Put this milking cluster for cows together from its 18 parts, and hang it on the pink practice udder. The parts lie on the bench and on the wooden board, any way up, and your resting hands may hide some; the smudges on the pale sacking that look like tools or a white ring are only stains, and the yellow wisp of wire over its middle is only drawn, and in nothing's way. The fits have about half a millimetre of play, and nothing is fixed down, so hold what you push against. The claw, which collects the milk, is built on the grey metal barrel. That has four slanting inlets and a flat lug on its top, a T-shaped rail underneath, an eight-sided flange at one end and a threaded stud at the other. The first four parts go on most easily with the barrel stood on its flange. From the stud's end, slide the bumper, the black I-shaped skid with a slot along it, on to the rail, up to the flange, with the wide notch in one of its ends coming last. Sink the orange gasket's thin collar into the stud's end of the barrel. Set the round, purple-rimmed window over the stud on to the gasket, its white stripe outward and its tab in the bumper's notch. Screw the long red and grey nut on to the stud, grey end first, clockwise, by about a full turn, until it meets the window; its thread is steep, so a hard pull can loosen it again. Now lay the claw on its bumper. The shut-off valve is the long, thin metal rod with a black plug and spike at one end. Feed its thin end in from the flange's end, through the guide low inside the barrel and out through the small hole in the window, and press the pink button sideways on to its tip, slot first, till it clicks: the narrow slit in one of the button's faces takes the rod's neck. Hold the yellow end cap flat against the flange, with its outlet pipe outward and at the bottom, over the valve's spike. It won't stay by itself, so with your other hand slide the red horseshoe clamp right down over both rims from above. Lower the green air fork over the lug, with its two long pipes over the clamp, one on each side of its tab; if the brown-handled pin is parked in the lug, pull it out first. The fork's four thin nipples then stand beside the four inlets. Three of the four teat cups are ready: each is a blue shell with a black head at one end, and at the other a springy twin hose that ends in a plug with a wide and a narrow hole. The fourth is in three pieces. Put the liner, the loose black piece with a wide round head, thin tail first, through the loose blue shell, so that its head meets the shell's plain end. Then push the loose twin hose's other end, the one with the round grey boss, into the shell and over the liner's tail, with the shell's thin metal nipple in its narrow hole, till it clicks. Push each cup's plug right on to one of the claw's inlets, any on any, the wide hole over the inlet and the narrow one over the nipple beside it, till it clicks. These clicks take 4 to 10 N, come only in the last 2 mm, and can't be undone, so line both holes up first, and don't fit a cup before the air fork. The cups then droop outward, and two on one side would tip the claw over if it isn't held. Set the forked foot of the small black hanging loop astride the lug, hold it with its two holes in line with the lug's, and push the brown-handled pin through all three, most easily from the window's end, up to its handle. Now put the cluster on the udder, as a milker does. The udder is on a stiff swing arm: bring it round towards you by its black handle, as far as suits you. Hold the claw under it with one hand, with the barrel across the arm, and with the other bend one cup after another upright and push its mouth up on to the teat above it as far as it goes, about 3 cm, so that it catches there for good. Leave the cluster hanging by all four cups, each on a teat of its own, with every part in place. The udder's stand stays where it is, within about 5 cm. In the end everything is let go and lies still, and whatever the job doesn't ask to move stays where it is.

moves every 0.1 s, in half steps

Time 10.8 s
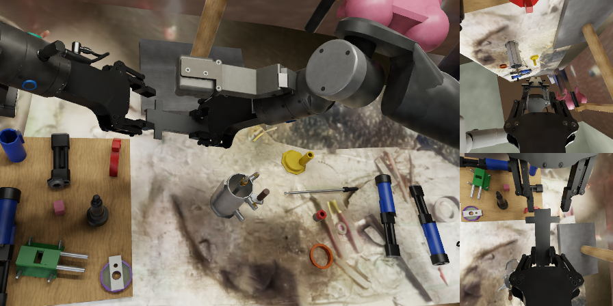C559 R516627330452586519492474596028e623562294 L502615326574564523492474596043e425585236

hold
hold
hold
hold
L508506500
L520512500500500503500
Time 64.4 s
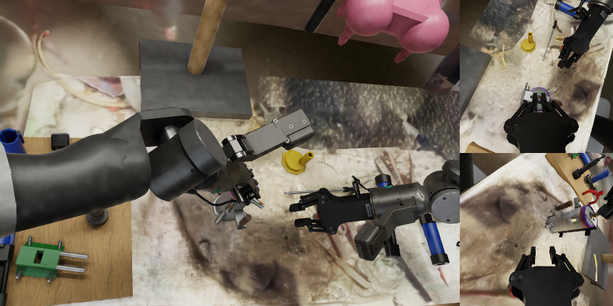C559 R575662308427569500444441558028e672586253 L549643315558577527542500409008e442570263

R524500509531456482500 L492500506501550501493
R527500512532456481500 L496500507501550501493
R526500511532454481500 L496500507501550501493
R526500511531454482500 L497500506501550501493e532502528
R524498509531454482500 L497500506501550501493e537508533
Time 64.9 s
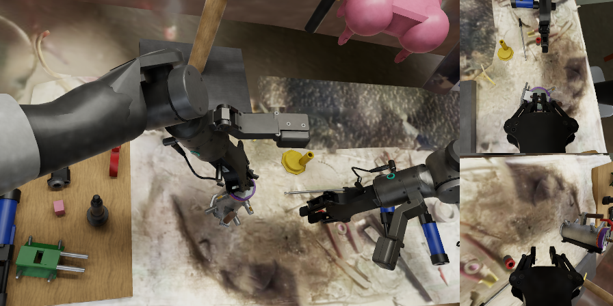C559 R582663309442581493419443511028e670586257 L549643314564577497494501400008e448567267

R524498509531456482500 L500500506500552500493
R523498508531456482500 L500500506500552500493
R521498507531454482500 L499500507501544501493
R520498505532454484500 L500500506501538501493
R520498505532454484500e501510496 L500500506500530500493
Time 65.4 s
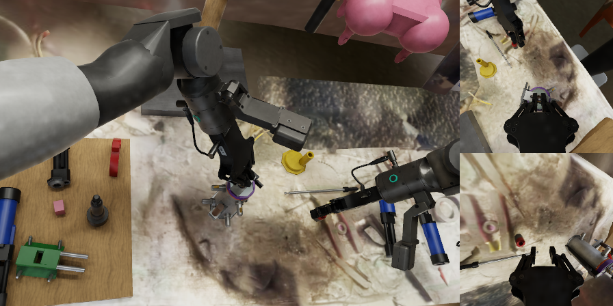C559 R589664311460591497416462461029e669586258 L548643314556577471454500411008e460569275

R523500502528454482500 L502500507501524499493
R521500504528454482500 L502500504501514499493
R521500504529454484500 L503500503500508500493
R520500500525460485500 Le516482504
R518500498521466487500 Le513476501
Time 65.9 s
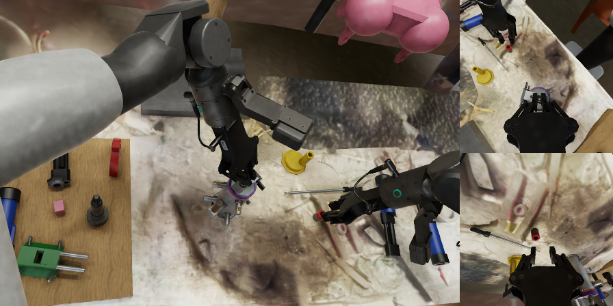C559 R596664313474596508436489424029e670587256 L549643314554577465445500417008e465569278

R513500498518472490500 L497500503
R508500500514478491500 L497500503
R504500498507486496500e503482497
R503498500504492498500e501482499
R504498501 Le506484500
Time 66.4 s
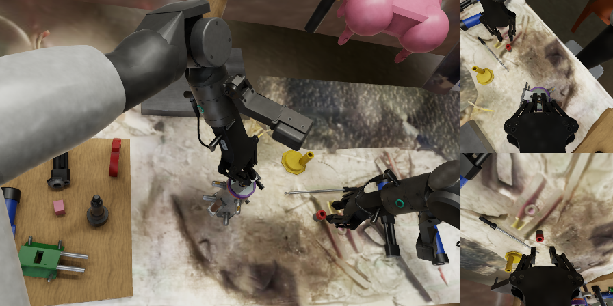C559 R598664313478597513447499415029e671584255 L548643314553577465445500417008e466567278

Le506484500
hold
hold
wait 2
L500500500500500500525
L501500499500500500525
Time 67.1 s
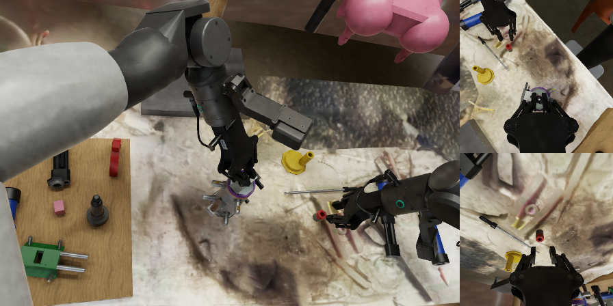C559 R598664313477597513447500415029e671584255 L548643314553577465445500417012e467566278

L501500499500500500520
L501500499500500500505
hold
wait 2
L496490502
L492476503
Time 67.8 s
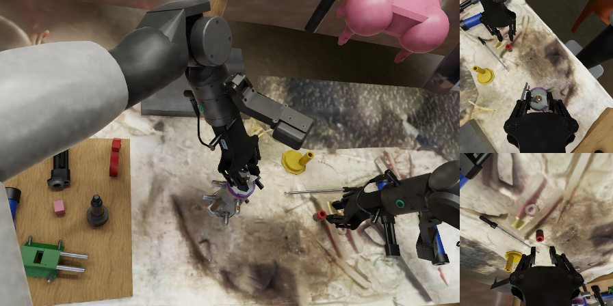C559 R598664313477596513447500415029e671584255 L548642314553577465445500417032e465565277

L487462502501488493500
L484456499501478487500
L479468488502464480500
L480478481502454474500e394490426
L474492469501450473500e392508416
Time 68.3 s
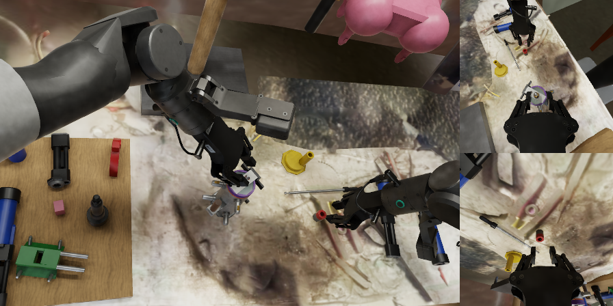C559 R598664313477596513447500415029e671584255 L544635313572568486473509404032e448563265

L474502469501450473500
L475514468499452472500
L477524469499452472500
L478538468499450472500
L477548467499450472500
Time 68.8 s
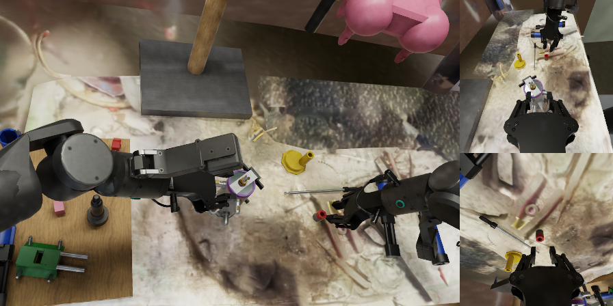C559 R598664313477596513447500415029e671584255 L538639309584547526522513403032e429572245

L478560465498452473500
L478568465498452473500
L481572468497458475500e488572463
L482572469497462477500e497574477
L487562479498470482500
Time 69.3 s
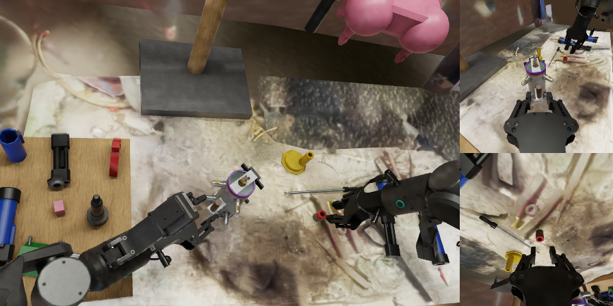C559 R598664313477596513447500415029e671584255 L533652305577529557557507418032e424587235

L491558478495478487500
L494540486497486492500
L500526489498492496500
L500512494
L501506496e498510490
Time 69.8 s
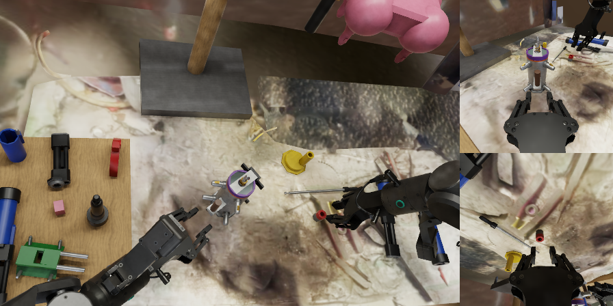C559 R598664313477596513447500415029e671584255 L532661302571525565567502426032e426594236

Le498506490
hold
hold
hold
L503502508
L509502514
